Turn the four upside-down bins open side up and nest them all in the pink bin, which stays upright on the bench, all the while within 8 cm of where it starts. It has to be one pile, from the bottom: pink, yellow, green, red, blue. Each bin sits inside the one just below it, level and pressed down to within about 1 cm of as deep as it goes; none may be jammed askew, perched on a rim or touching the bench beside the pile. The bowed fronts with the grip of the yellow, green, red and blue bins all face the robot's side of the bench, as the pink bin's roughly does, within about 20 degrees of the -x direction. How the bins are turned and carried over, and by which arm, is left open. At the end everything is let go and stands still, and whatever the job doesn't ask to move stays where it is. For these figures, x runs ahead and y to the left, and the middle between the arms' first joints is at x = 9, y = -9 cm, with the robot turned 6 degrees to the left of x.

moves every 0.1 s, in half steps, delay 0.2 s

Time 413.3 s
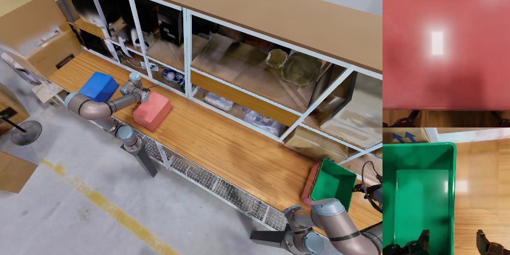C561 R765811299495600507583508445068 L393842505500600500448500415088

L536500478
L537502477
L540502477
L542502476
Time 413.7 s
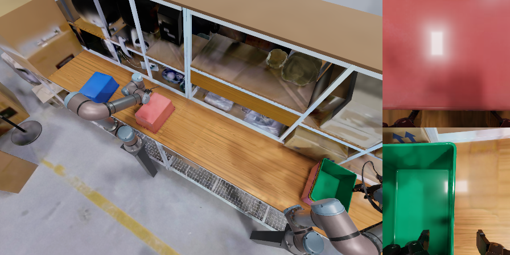C561 R765811299495600507583508445068 L397842502500600500448500415088

L543500475500502500500
L543500475
L543500475
L538500478
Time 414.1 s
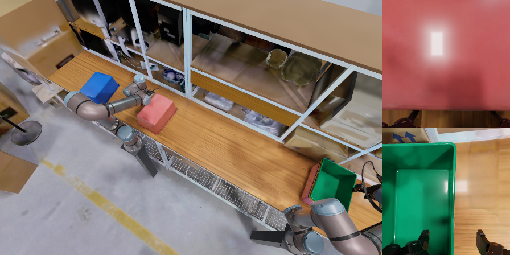C561 R765811299495600507583508445068 L403842499500600500447500415088

L538502478500502500500
L538502478
L540502477500504500500
L543500478
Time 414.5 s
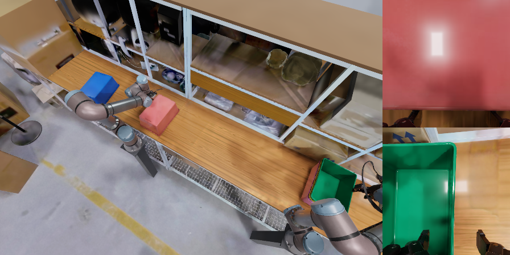C561 R765811299495600507583508445068 L408842497500600500447500415088

L543500478
L544500477500504500500
L544500477
L538500478
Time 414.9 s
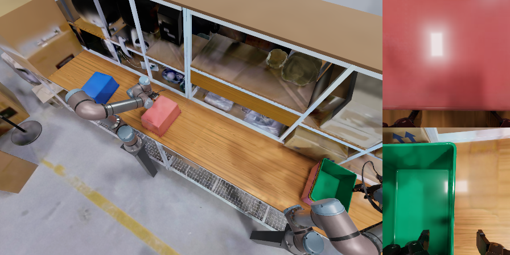C561 R765811299495600507583508445068 L412842494500600500446500416088

L538500478500504500500
L538502478
L540502477500504500500
L542502476500506500500
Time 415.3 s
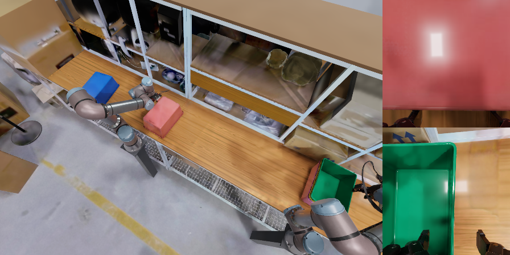C561 R765811299495600507583508445068 L418842492500600500445500417088

L543500478
L544502477
L544500477500506500500
L539500480
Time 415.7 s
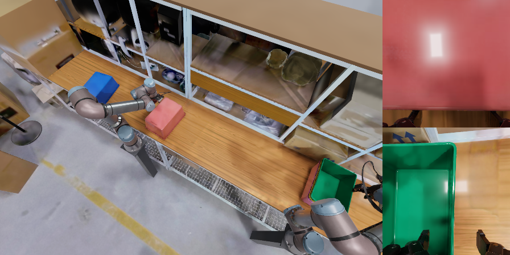C561 R765811299495600507583508445068 L423842489500600500443500418088

L540498482
L542500481500506500500
L544500480500506500500
L546500478500508500500
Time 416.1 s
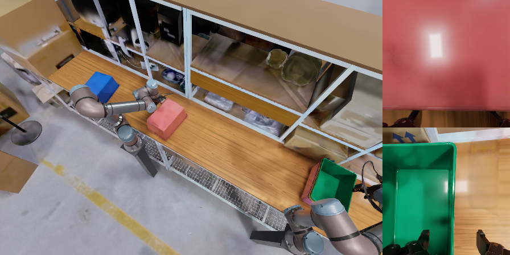C561 R765811299495600507583508445068 L427842487500600500441500419088

L546498478500508500500
L546498478500508500500
L546498478500508500500
L540498482500506500500
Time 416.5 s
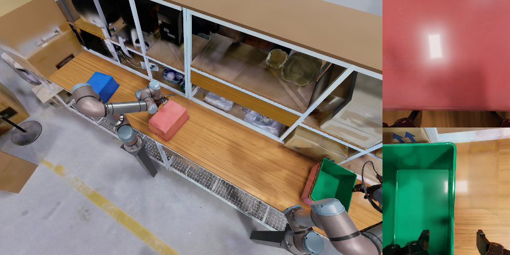C561 R765811299495600507583508445068 L433842484500600500439500421088

L539500480500506500500
L541500479500506500500
L543500478500508500500
L544500477500508500500
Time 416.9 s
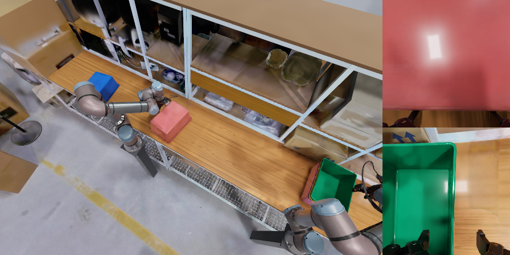C561 R765811299495600507583508445068 L437842482499600500437500423088

L544498477500508500500
L544498477500508500500
L546498476500508500500
L540500477499508498500
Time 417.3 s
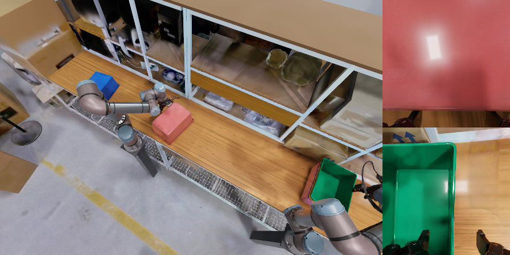C561 R765811299495600507583508445068 L442842479499600500434500425088

L540500477499508498500
L540500477499508498500
L543498478500510500500
L544498477500510500500
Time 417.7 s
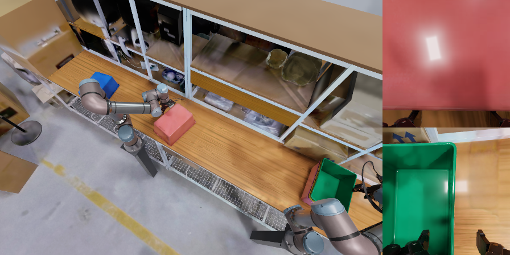C561 R765811299495600507583508445068 L447843476500600500432500427088

L544498477500510500500
L544500477500510500500
L544500477500510500500
L541500479502510499500
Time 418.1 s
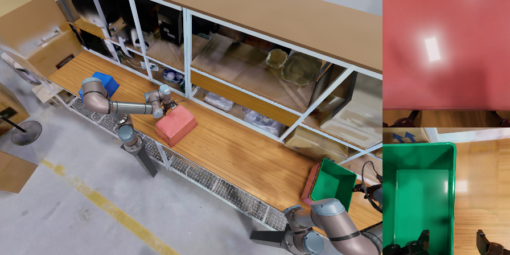C561 R765811299495600507583508445068 L452842473500600500429499430088

L540500477502510499500
L540498477500510500500
L542498476500510500500
L543498475500510500500
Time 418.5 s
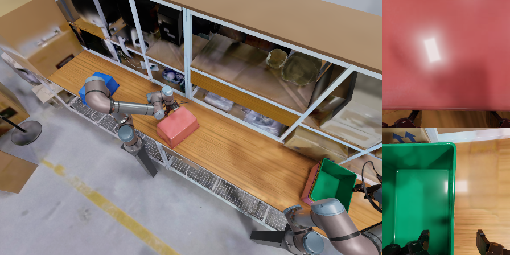C561 R765811299495600507583508445068 L457843470500600500426500433088

L542500473500512500500
L542500473500512500500
L542500473500512500500
L539500476500510500500
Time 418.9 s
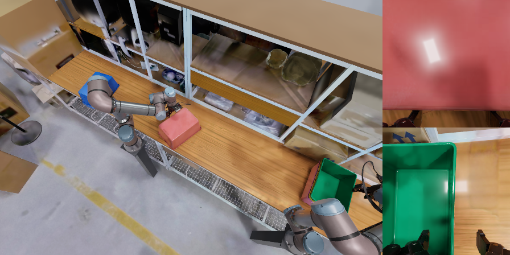C561 R765811299495600507583508445068 L462842468500600500423500436088

L538500474500510500500
L540500473500510500500
L540498470500512500500
L540498470500512500500
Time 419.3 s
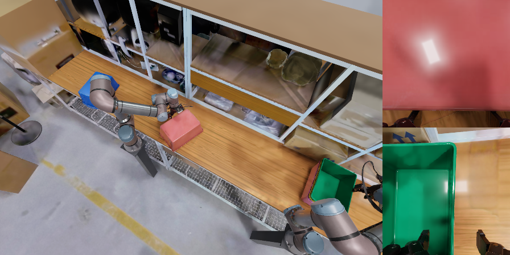C561 R765811299495600507583508445068 L466843465499600500420500439088

L540498470500512500500
L540500470500512500500
L540500470500512500500
L535500473500510500500
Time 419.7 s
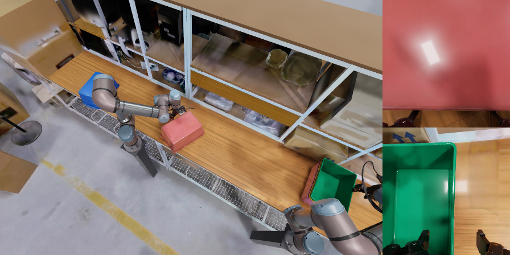C561 R765811299495600507583508445068 L471842461499600500418500443088

L534500472499510498500
L536500470499510498500
L536500468499510498500
L538498467500510500500
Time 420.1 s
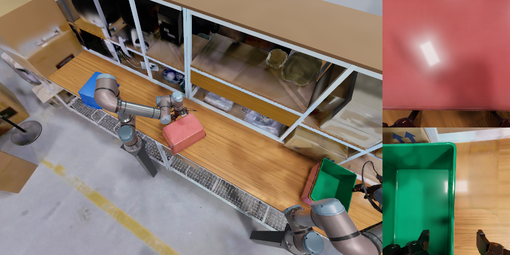C561 R765811299495600507583508445068 L475842458499600500415500447088

L538498467500512500500
L538498467500512500500
L537500465500512500500
L533500470500510500500
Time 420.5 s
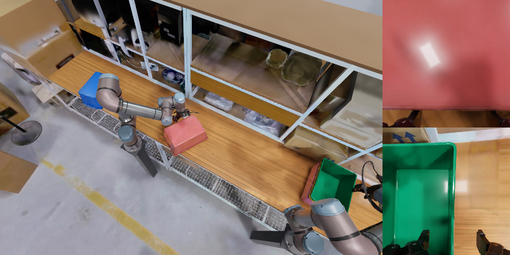C561 R765811299495600507583508445068 L479842454500600500413500451088

L532500468500510500500
L532500468500510500500
L533500465500510500500
L533500465500510500500
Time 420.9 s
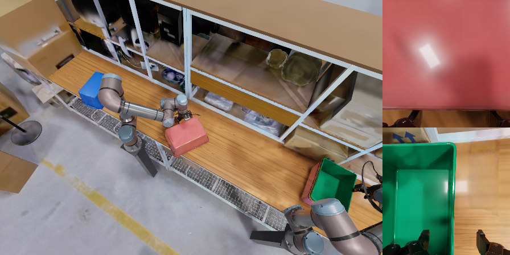C561 R765811299495600507583508445068 L484842450500600500411500455088

L533500463500512500500
L533500463500512500500
L533500463500512500500
L529500467500510500500
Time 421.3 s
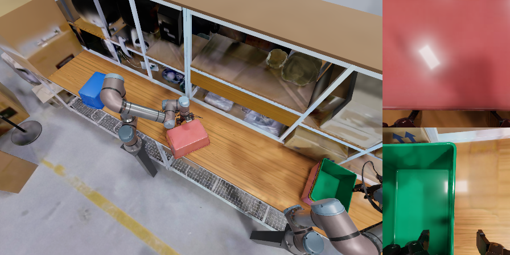C561 R765811299495600507583508445068 L488842446500600500409500459088

L528500466500510500500
L528500466500510500500
L529500463500510500500
L530500462500512500500
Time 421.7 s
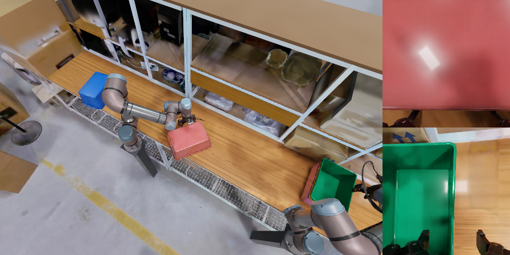C561 R765811299495600507583508445068 L491842442500600500407500463088

L531500459500512500500
L531498459500512500500
L531498459500512500500
L529500463500510500500
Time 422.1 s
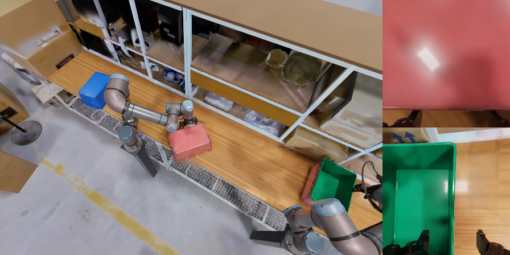C561 R765811299495600507583508445068 L494843438500600500406500467088

L528500461500510500500
L525500461500510500500
L527500460500510500500
L526500458500512500500
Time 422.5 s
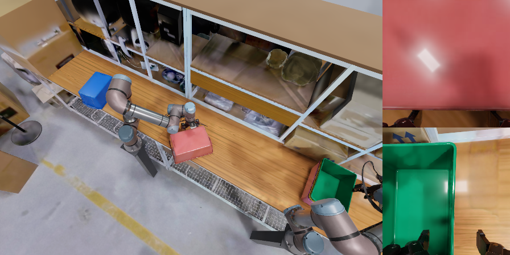C561 R765811299495600507583508445068 L498842432500600500404500472088

L527500457500512500500
L527500457500512500500
L527500457500512500500
L523500462500510500500
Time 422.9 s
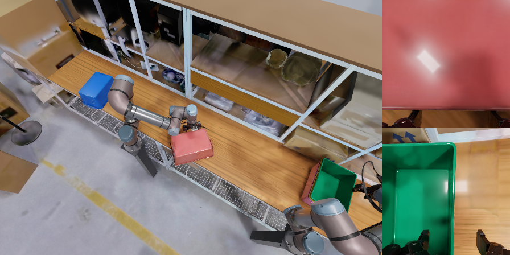C561 R765811299495600507583508445068 L501842427500600500403500476088

L522500460500510500500
L522500460500510500500
L521500458500510500500
L523500457500512500500
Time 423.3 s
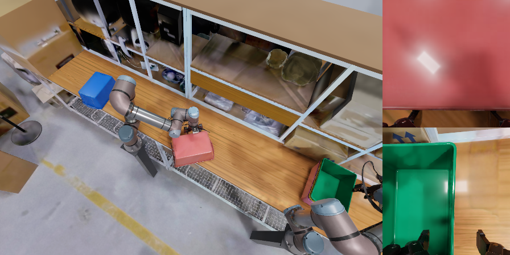C561 R765811299495600507583508445068 L504842423500600500402500480088

L522500456500512500500
L523500455500512500500
L523500455500512500500
L519500462500510500500
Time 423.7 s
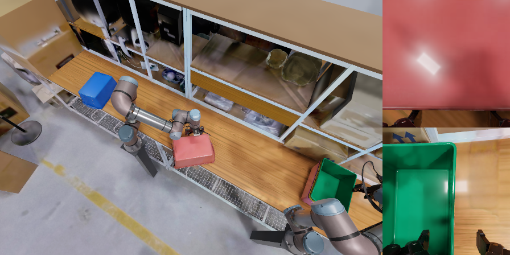C561 R765811299495600507583508445068 L507842418500600500401500485088

L514494470500506500500
L509490478
L504478488
L502468496
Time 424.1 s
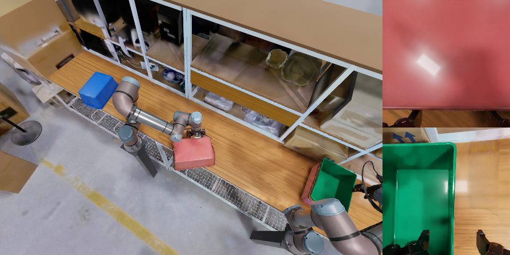C561 R765811299495600507583508445068 L508842414500600500401500489088

L500460504
L501454509
L500452512
L499450513
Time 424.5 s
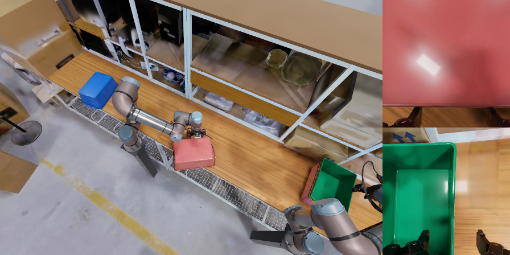C561 R765811299495600507583508445068 L509839413500600500401500489088

L499450513
L499450513
L499462510
L500474507
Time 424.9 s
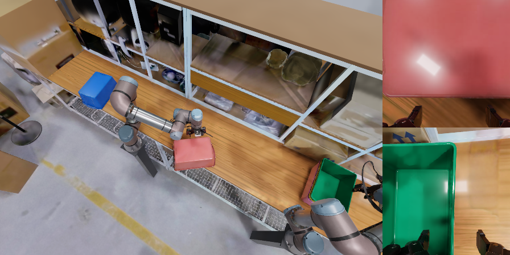C561 R765811299495600507583508445068 L509834414500600500401500489088

L500484504
L501490502
L501494502
hold
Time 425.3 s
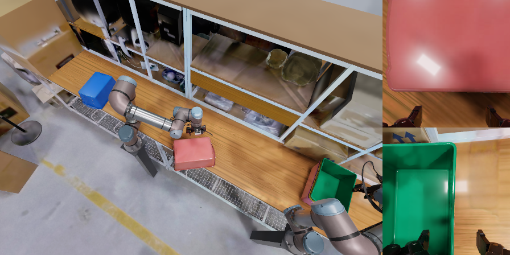C561 R765811299495600507583508445068 L508830415500600500401500489088

hold
hold
hold
hold
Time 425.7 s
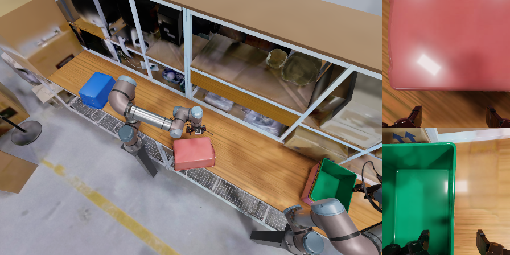C561 R765811299495600507583508445068 L509829415500600500401500489088

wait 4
L496504509
L492506536500496504500
L482506577500490507500
L468508629499484513500
L447510679499476517500
L423510723497470521500
L393512758493464523500
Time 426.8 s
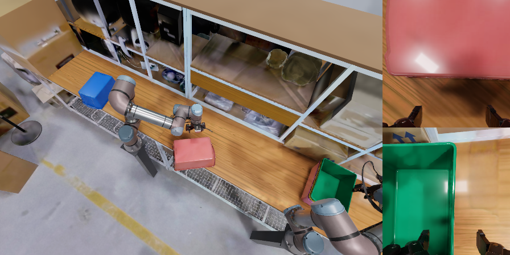C561 R765811299495600507583508445068 L506831426496600500401496484088

L408508707493472519500
L380508722491468520500
L348506732488464522500
L372504684490470518500
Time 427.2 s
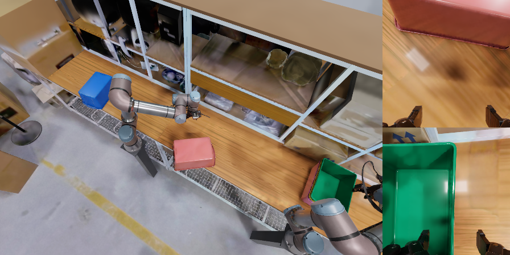C561 R765811299495600507583508445068 L496832451489599497404488473088

L337504699486464518500
L301502703481460519500
L336500660483468515500
L300500663479462516500
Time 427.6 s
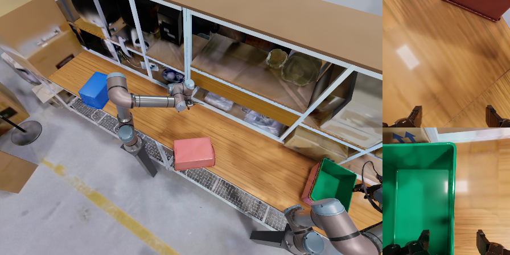C561 R765811299495600507583508445068 L477833479480597489411478459088

L273498657475458513500
L314498621480466510500
L287496615478462509500
L271494601474462507500
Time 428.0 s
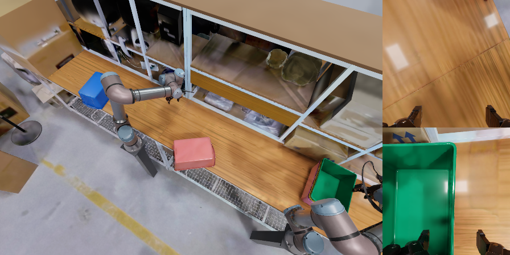C561 R765811299495600507583508445068 L456834496477595479419469450088

L252490590471458506500
L302492565476466503500
L304490550478466502500
L316490535478468499500
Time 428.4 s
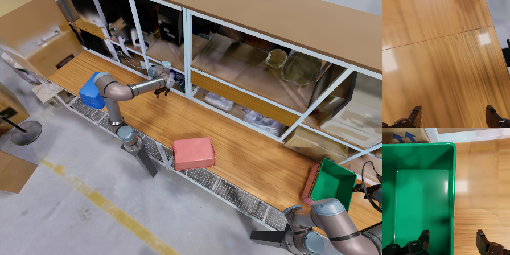C561 R765811299495600507583508445068 L429833509478591466429461441088

L325490525480470498500
L347490516482474497500
L383490510487480499500
L423492506492486498500
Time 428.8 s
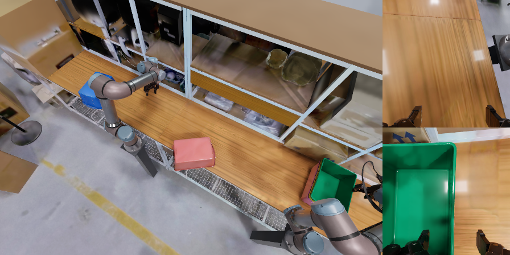C561 R765811299495600507583508445068 L407832514483587455438455436088

L455494504494492499500
L478496502
L489498502
L496498500
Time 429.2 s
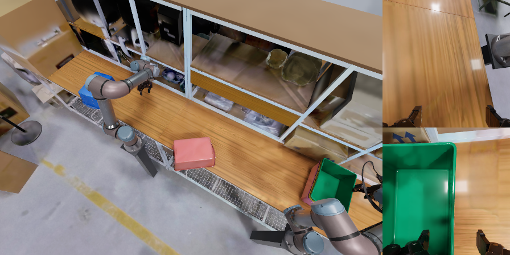C561 R765811299495600507583508445068 L395832515487585449442452434088

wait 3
L494498513503500498500
L475496546507496496500
L440492599512492490500
L390488656519486486500
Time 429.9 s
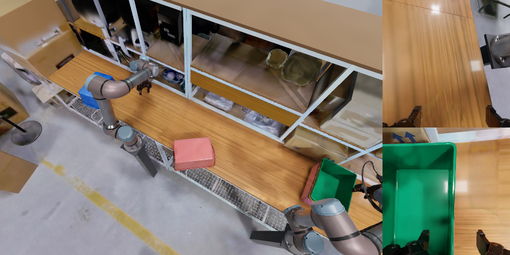C561 R765811299495600507583508445068 L394831516488585449442452434088

L326482708528482480500
L347486674524484485500
L285484696530482484500
L331488641522486491500
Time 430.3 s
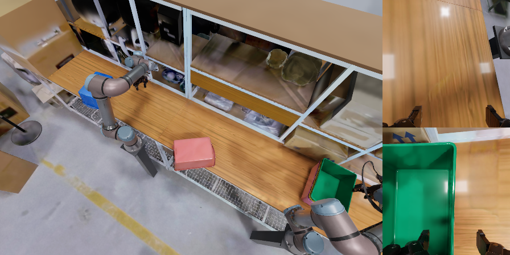C561 R765811299495600507583508445068 L380830535497590456444462427088

L259486661530482491500
L308490619523486495500
L223486634530482495500
L280490598524486497500
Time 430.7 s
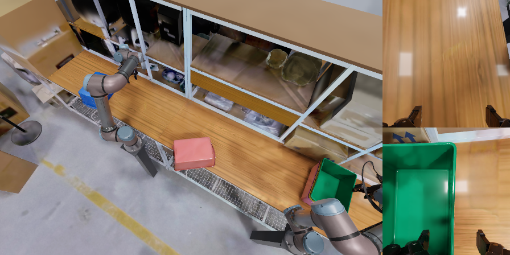C561 R765811299495600507583508445068 L357828555504594466447473419088

L194488600531482500500
L260490568523488500500
L180488559528484504500
L251492536521488503500
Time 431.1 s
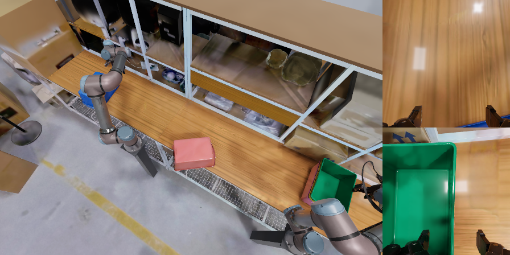C561 R765811299495600507583508445068 L330827566507597476452482414088

L185490518526484507500
L259494507520488506500
L210492486522486509500
L282494484517490508500
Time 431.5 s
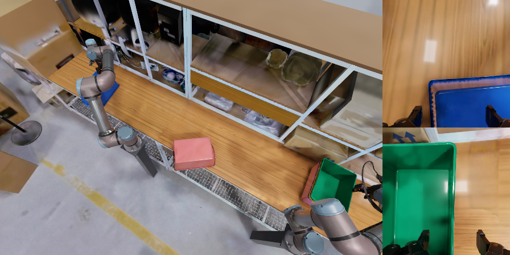C561 R765811299495600507583508445068 L292825572506599488458492410088

L256494465518488510500
L263494453516488511500
L296496453514490510500
L352498463510494508500
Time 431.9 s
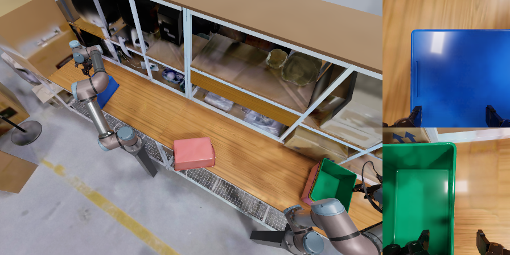C561 R765811299495600507583508445068 L263824569503600496463497407088

L409498475506496506500
L451500486
L477500493
L489502497
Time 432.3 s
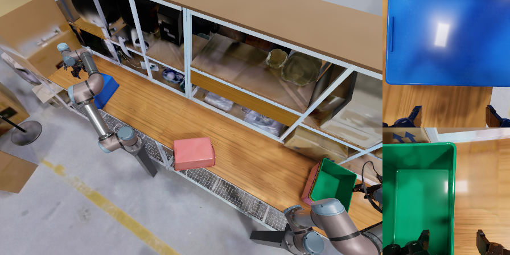C561 R765811299495600507583508445068 L246824565501600500465500406088

L496502500
hold
hold
hold
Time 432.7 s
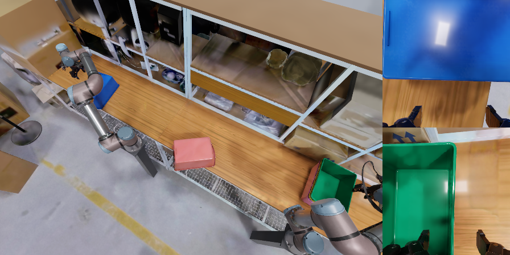C561 R765811299495600507583508445068 L244824565500600500466500406088

hold
R497500507500496500500
R494502525500486496500
R486504553497470492500
R475506589496450486500
R459508627493428481500
R440510663491410475500
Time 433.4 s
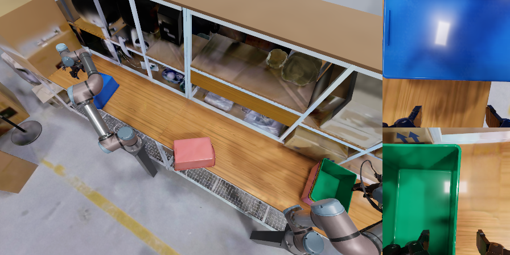C561 R764811302497600506587506451068 L244824565500600500466500406088

R412510695490392469500
R383510720489380464500
R400506676491404470500
R374504687493398469500
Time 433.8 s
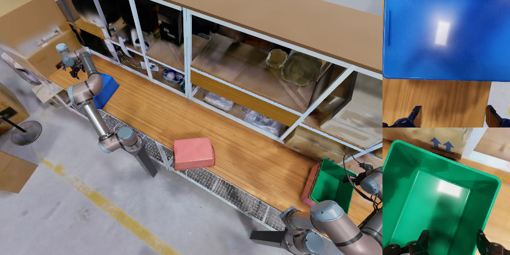C561 R756813322506600503599494488068 L244824565500600500466500406088

R345504697495392465500
R371502656496414472500
R335502670497402469500
R304500673497396464500
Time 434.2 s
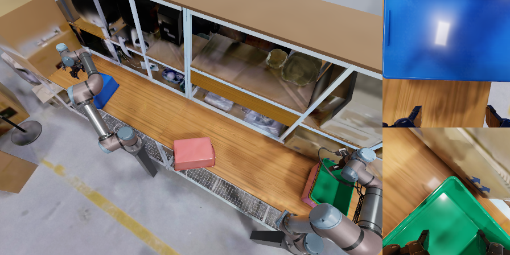C561 R740813345518598505593481531068 L244824565500600500466500406088

R335498636497416473500
R304498640497410469500
R282496634499408468500
R323496602500428474500
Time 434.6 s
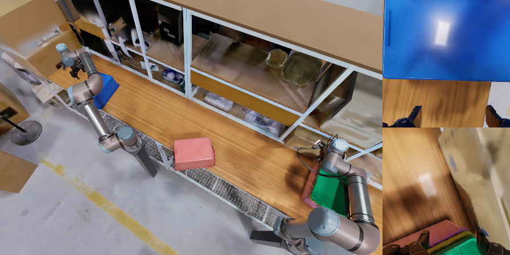C561 R722813362526596511575472561068 L244824565500600500466500406088

R304496597502424473500
R299494586503426475500
R297494576503428475500
R312494561504436476500
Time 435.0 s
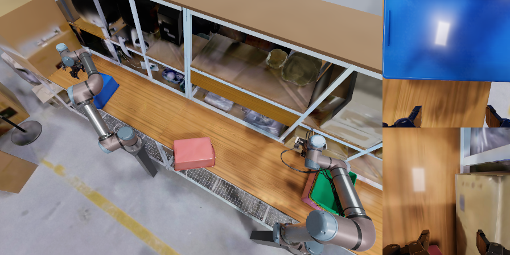C561 R696813377532592522543465583068 L244824565500600500466500406088

R352496543503450482500
R401496527501468487500
R441498516502482492500
R470498509501490497500
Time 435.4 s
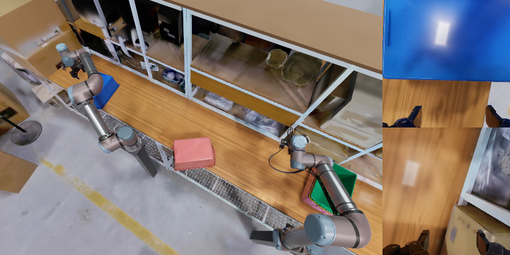C561 R675812384533589532518461590068 L244824565500600500466500406088

R487500506
R495500503
R497500502
hold
